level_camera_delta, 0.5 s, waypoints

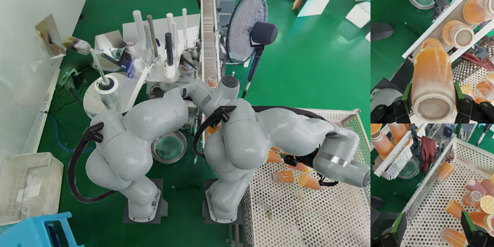R 501 947 329, -32 76 56, 87 0 49, 88. L 166 943 486, 0 100 1, 69 -1 73, 66. Camera 1178, -1 89 45, 100 1 0

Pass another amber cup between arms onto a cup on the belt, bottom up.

R500500500500500500500 L502521498498499498477
